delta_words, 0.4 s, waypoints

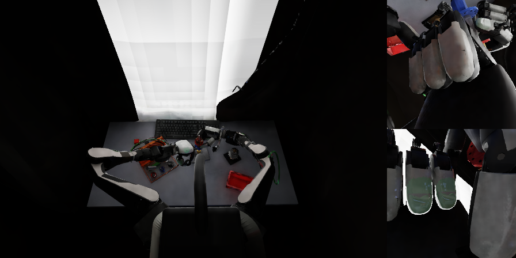R 35 1044 584, -74 -19 -65, 66 1 -75, 21, tips 38 93 75, 40 49 82, 18 74 8, 34 71 -5, 48 69 -18. L -32 1065 474, 44 74 -50, 74 1 67, 28, tips 30 -95 89, 32 -45 95, 16 -73 20, 28 -76 2, 48 -71 -4. Camera 1170, 0 83 55, 100 0 0

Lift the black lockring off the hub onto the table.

R right 0 close 14t500500500i500500500 L left 9 down 51 near 24 tipaway 1 cw 3 close 15t500500500
